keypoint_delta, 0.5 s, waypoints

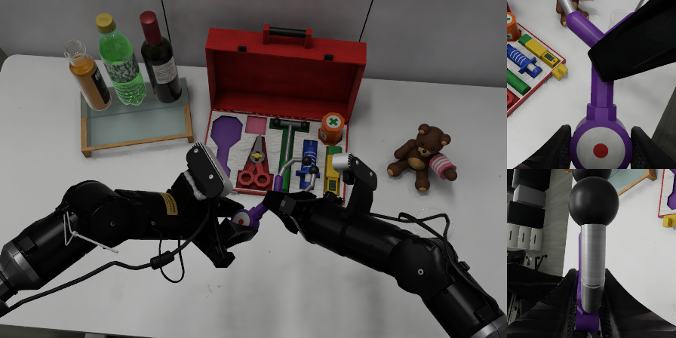R 30 646 255, -72 45 53, 56 83 5, 14. L -16 667 232, 70 69 18, 45 -23 -86, 38. Camera 954, 0 91 42, 100 0 0

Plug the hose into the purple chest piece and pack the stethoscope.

R499501498493492499504509499 L500499501485508534519491468
